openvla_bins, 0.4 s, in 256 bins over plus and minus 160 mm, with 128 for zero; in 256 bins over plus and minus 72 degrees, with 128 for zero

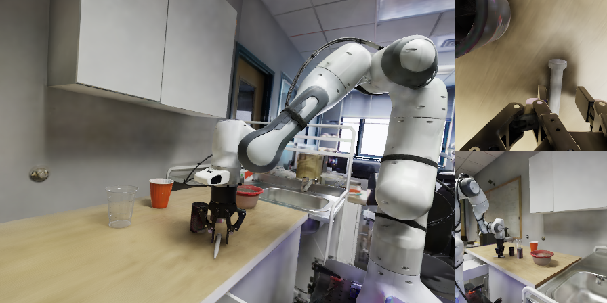R -22 256 646, -8 100 6, 100 8 -4, 38. Camera 464, 9 -99 -6

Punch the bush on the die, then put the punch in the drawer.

128 128 128 127 128 128 1
